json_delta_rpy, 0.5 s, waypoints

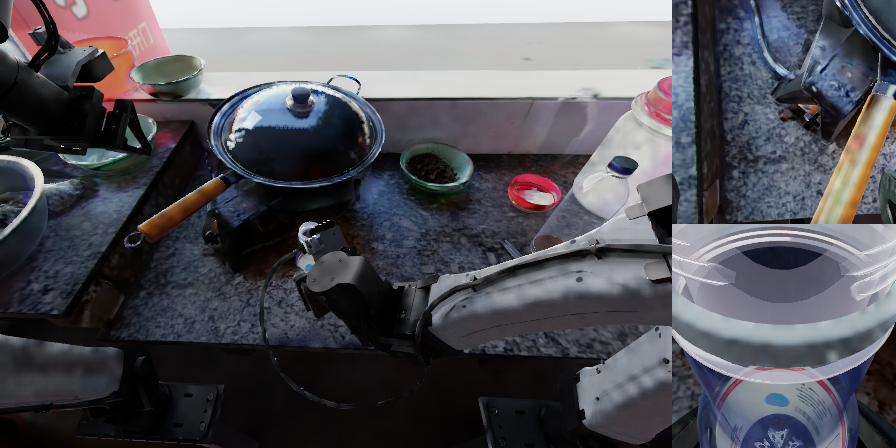R 216 62 118, 75 50 -43, 56 -83 3, 64. L 271 347 321, 47 -3 -88, -3 -100 2, 98. Camera -79 0 566, 65 5 -75, 5 -100 -3

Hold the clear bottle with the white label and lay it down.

{"right": {"position": {"x": 2.1, "y": -1.9, "z": 20.0}, "rotation": {"roll": 1.8, "pitch": 3.9, "yaw": -1.7}, "grip": 0.58}, "left": {"position": {"x": -0.1, "y": 0.0, "z": 0.0}}}
